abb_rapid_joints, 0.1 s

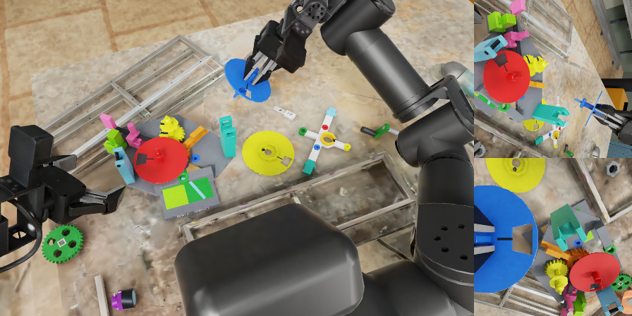R joints -66 -43 41 -79 1 -30 93, 528 -188 303, 13 50 -86, 50 71 49, 15. L joints 18 90 37 -141 100 45 -1, 376 160 327, 50 -65 -57, -79 -61 0, 107. Camera 12 44 877, 48 -18 -86, -35 -94 0
T_ROB_R: MoveAbsJ [-66.3,-42.8,40.6,-78.6,0.6,-30.3,92.8], vmax, fine, tool0;
T_ROB_R: g_MoveTo 15.1;
T_ROB_L: MoveAbsJ [18.5,89.7,37.4,-140.7,99.9,44.7,-1.4], vmax, fine, tool0;
T_ROB_L: g_MoveTo 106.6;

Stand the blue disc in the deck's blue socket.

T_ROB_R: MoveAbsJ [-71.4,-41.4,47.3,-77.3,-0.7,-33.3,92.1], vmax, fine, tool0;
T_ROB_R: g_MoveTo 0.0;
